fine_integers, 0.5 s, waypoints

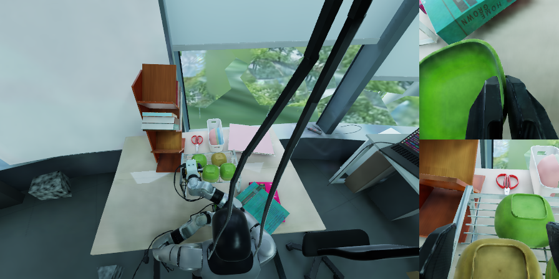R 412 143 244, 94 11 -33, 12 -99 0, 69. L 208 -19 62, 29 -80 -52, -93 -11 -35, 4. Camera -115 66 1021, 67 -3 -74, -6 -100 -1
41214,14312,24377,-24999,-1543,-17835,6878,20780,-1888,6229,16669,-17928,12685,404

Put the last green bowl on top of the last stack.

37257,8289,32252,-19372,1448,-16730,6888,21305,323,13719,15370,-12749,14762,0
